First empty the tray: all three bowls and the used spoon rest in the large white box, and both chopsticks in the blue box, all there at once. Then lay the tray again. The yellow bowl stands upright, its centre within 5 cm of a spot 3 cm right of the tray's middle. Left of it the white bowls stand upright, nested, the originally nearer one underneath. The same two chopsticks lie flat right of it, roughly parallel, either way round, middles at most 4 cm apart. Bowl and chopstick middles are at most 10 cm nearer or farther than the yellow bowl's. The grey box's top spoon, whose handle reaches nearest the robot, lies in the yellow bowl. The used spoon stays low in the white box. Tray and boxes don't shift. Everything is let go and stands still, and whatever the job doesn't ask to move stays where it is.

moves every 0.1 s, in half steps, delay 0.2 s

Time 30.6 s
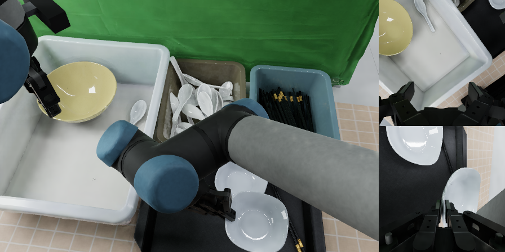C555 R514663310564573476568431474006 L434612338502600500567498426085

R302414619498656498493
R293436626498656498493
R287454629498654498493
R281476630496652501493
R277494628496648501493
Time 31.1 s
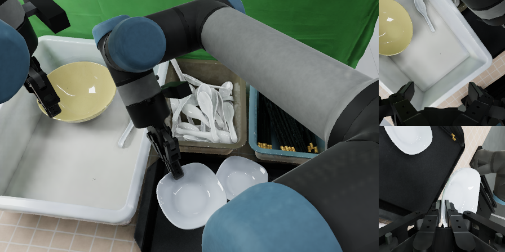C555 R485649327527573437529432433006 L434612338502600500567498426085

R273522617496644501493
R272546607496638501493
R275578586496628503493
R281604567496618503493
R296632541496602503493
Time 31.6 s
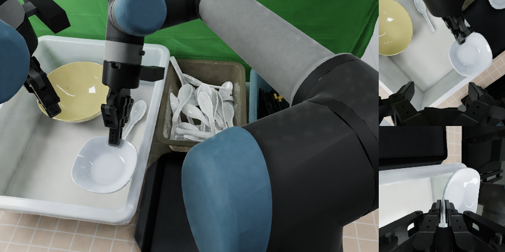C555 R451651344477573436475432431006 L434612338502600500567498426085

R309654517496590503493
R336658495496572503493
R358658482496558503493
R398638477496540503493
R429620479498528502493
